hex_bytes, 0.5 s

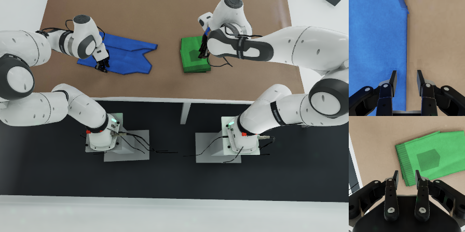R 148 891 588, -21 98 3, 14 0 99, 36. L -385 1028 575, -1 99 -12, -23 -12 -96, 36. Camera 1055, 1 96 27, 100 -1 0

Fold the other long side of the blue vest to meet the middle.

8008008008008008009518048027F8800800800951
